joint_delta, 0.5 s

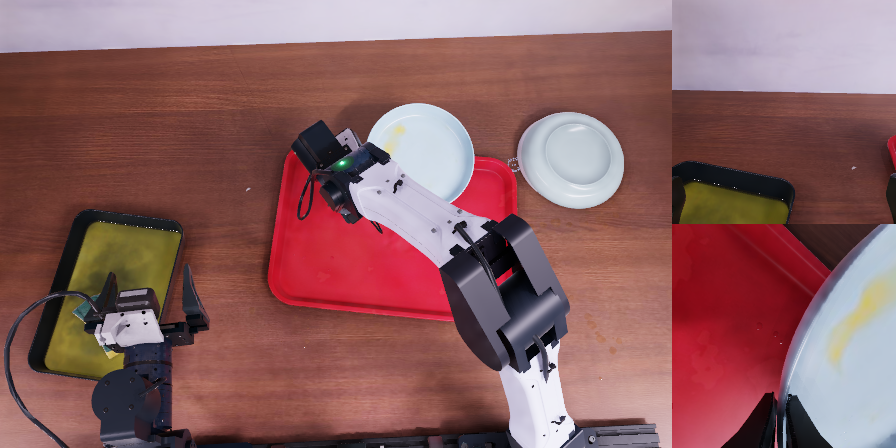R joints 34 124 94 -47 30 4, 423 -54 64, 43 -31 -85, 36 -80 48, 4. L joints 5 0 1 -5 0 0, 244 268 181, 99 8 -7, 8 -100 -1, 96. Camera 29 28 902, 37 -1 -93, -4 -100 0

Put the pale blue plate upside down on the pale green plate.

R423320322650411536496
